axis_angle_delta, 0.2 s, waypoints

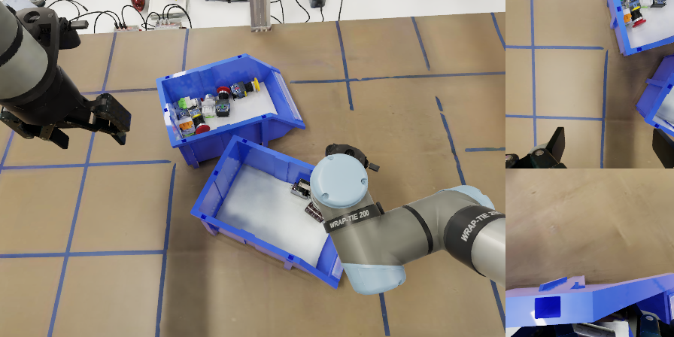R 407 -142 51, 22 -12 -97, -48 -88 0, 52. L 425 258 337, 5 1 -100, 3 -100 0, 88. Camera 176 -7 766, 41 4 -91, -2 -100 -5

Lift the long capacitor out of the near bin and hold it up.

right position: -0.2 0.1 1.1; rotation: 0.22 0.97 -0.13 0.3; gripper: 1.2
